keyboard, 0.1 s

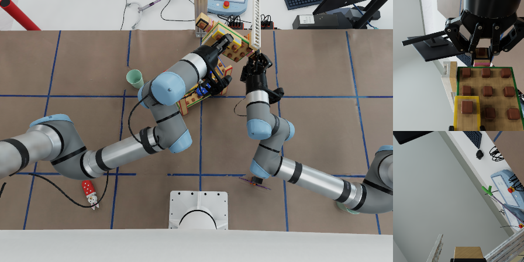R 197 760 480, 2 13 99, -55 83 -10, 32. L 82 642 451, 55 41 73, -53 84 -7, 32. Camera 1103, -2 97 24, 100 2 0

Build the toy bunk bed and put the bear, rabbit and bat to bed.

R> x32 L> x32
